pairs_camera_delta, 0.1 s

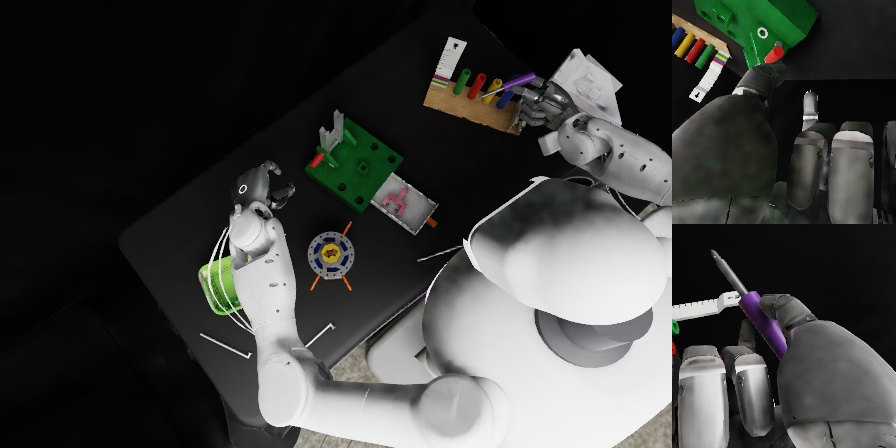R 410 -321 1065, -96 -25 -11, -8 62 -78, 17, tips -41 -83 193, -39 -109 194, -22 -78 94, -2 -80 88, 17 -86 79. L -126 -107 1104, 38 -16 91, -67 -73 15, 30, tips -52 77 191, -51 117 191, -27 82 91, -7 83 86, 12 89 76. Camera 1208, -1 -20 -98

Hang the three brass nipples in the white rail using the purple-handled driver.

R: position x=-6 y=-6 z=+0 rotation rx=-7.5 ry=-8.2 rz=+5.8 grip=-17 thumb thumb_x=+0 thumb_y=+0 thumb_z=+0 | L: position x=+0 y=+0 z=+0 grip=-1 thumb thumb_x=+0 thumb_y=+0 thumb_z=+0 index index_x=+0 index_y=+1 index_z=+0
